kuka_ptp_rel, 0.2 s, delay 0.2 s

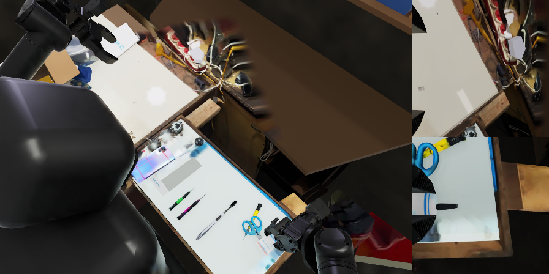R joints -53 -57 79 -89 -134 47 -48, 361 -261 23, -3 13 -99, -8 -99 -13, 28. L joints 17 49 39 -111 -7 55 -80, 368 545 230, 48 -26 -84, -49 -87 0, 94. Camera 96 -232 970, 33 36 -87, 74 -67 0

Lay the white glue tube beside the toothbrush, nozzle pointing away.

R: PTP_REL {A1 -0.43, A2 -0.81, A3 -0.26, A4 -1.10, A5 -1.12, A6 0.16, A7 -1.01}
R: GRIP(0.0)
